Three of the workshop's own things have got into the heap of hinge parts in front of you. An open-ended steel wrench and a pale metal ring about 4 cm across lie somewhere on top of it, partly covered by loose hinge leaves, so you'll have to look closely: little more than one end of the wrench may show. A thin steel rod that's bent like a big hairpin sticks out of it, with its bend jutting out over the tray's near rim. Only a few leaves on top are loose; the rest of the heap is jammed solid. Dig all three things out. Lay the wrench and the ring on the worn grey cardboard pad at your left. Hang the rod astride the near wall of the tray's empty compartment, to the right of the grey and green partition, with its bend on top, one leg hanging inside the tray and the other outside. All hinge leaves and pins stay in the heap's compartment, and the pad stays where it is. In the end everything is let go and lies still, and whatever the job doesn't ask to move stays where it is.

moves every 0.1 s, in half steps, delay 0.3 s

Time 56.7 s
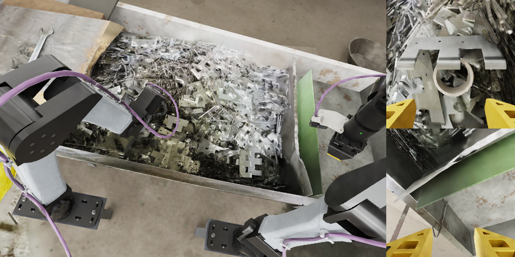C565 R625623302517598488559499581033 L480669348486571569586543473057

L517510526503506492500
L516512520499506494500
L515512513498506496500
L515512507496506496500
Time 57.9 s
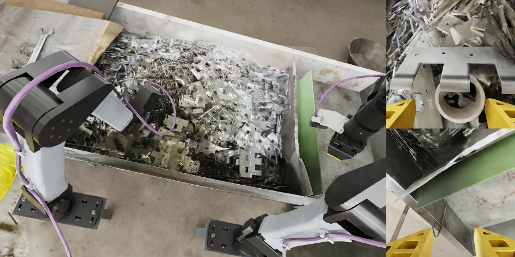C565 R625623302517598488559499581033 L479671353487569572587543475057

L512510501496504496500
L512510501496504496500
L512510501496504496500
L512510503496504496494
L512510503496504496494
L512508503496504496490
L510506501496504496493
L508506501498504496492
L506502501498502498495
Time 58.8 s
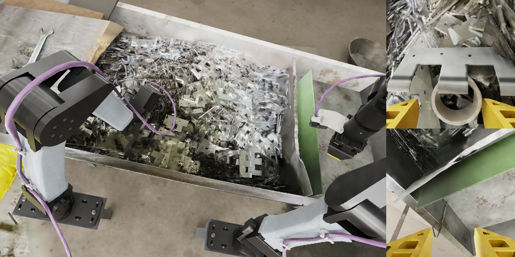C565 R625623302517598488559499581033 L480672353487569571587543474051

L504502502500502500491
L502500504500500500493
L502500504500500500460
L502500504500500500460
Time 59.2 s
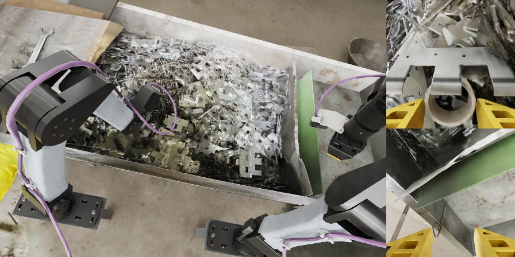C565 R625623302517598488559499581033 L481673353489570571587541472041

L502500502500500500460
hold
hold
L500500498
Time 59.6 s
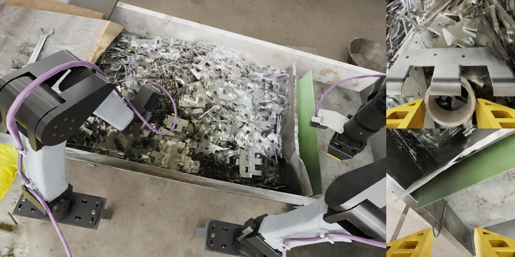C565 R625623302517598488559499581033 L481673353489570571587541472040

L499498494
L498494482
L495492470
L494482456
L490472443498500498490
L490444445487498493490
L487430449477498490490
L487402475472496483490
L494380497472494477490
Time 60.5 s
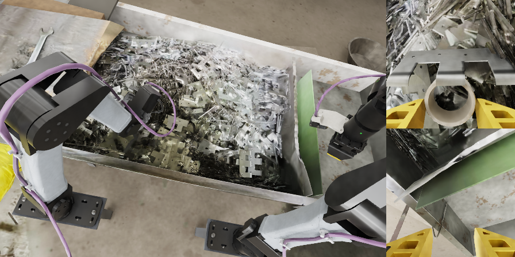C565 R625623302517598488559499581033 L481671352490569572587540473040

L492378505471492475490
L491392493470494477490
L490418479470496483490
L489432475472498485490
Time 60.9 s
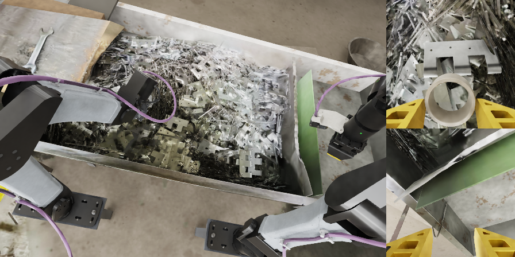C565 R625623302517598488559499581033 L480657348496580560590530467040

L494444477481498488490
L494448482489496489490
L499454486497496492490
L499456494503496494490
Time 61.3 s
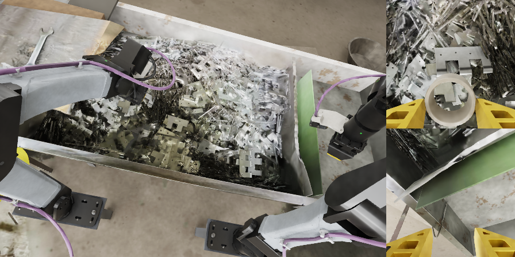C565 R625623302517598488559499581033 L479647349501588547592518465040

L500458500507496493490
L500456504511496493490
L501454508513496493490
L501454508513496493490
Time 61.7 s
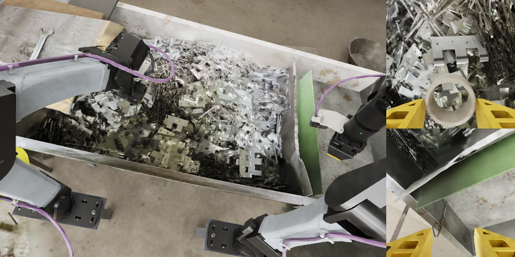C565 R625623302517598488559499581033 L478646346502592540592514464040

L501458508512496495490
L501474508508496495490
L500490504
hold
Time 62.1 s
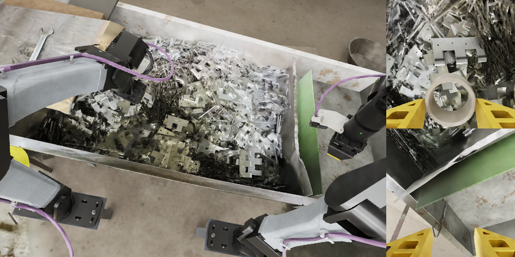C565 R625623302517598488559499581033 L478643346504590543593513465040

hold
hold
L486486505498496500490
L475472509498490498490
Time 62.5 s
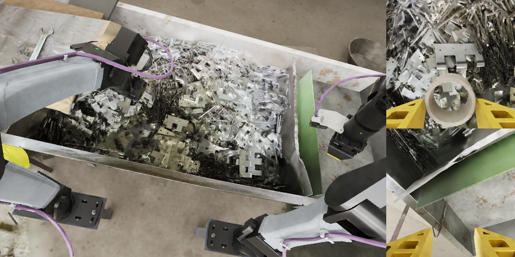C565 R625623302517598488559499581033 L479641347505589545593512466040

L452440521496480496490
L436416527493474495490
L420416528491472493490
L410432523487472493490
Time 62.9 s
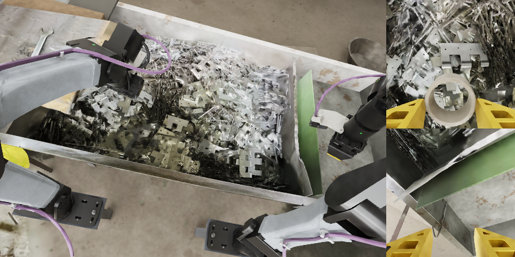C565 R625623302517598488559499581033 L477640348503590544594512468040

L401468516483476494490
L397494516481480494490
L394518523479484494490
L395534531478488496490
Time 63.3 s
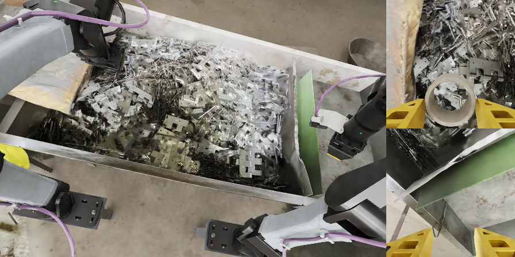C565 R625623302517598488559499581033 L461622357499589546599508488040

L399538536479492496490
L403536538483494494490
L429544529487498493490
L452556521487502495490
